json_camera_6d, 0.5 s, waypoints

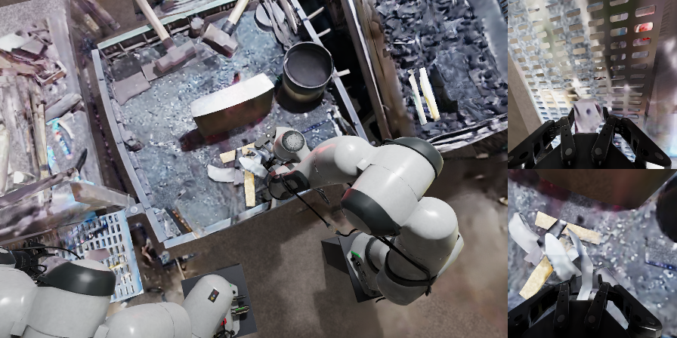R 86 -39 1252, -9 12 99, 76 -63 15, 51. L -673 322 1008, 18 32 93, -22 -91 35, 63. Camera 1304, 0 -18 -98
{"right": {"position": [0.086, -0.039, 1.252], "rotation": [-0.642, -0.766, 0.035, 0.761, -0.631, 0.150], "gripper": 0.051}, "left": {"position": [-0.673, 0.322, 1.008], "rotation": [-0.958, 0.272, 0.096, -0.223, -0.909, 0.353], "gripper": 0.063}}

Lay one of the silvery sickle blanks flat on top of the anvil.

{"right": {"position": [0.083, -0.036, 1.266], "rotation": [-0.641, -0.766, 0.035, 0.762, -0.630, 0.150], "gripper": 0.051}, "left": {"position": [-0.675, 0.321, 1.007], "rotation": [-0.959, 0.270, 0.086, -0.225, -0.910, 0.349], "gripper": 0.080}}
